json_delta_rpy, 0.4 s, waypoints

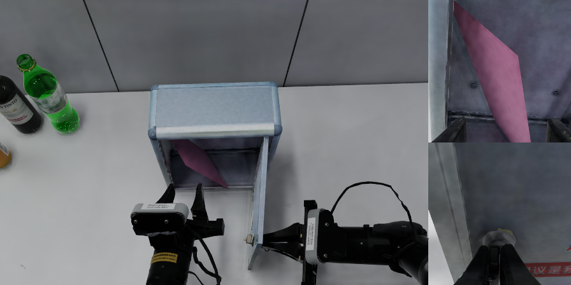R 296 -96 143, 12 91 -39, 99 -13 -2, 5. L 374 44 183, 93 -12 -34, -6 -98 17, 44. Camera 150 -12 861, 42 1 -91, -1 -100 -1

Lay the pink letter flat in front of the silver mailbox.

{"right": {"position": {"x": -0.4, "y": 0.1, "z": 0.0}, "rotation": {"roll": 0.1, "pitch": 0.2, "yaw": 0.0}, "grip": 0.01}, "left": {"position": {"x": 44.8, "y": -18.9, "z": -16.2}, "rotation": {"roll": -4.3, "pitch": 4.2, "yaw": 18.9}}}
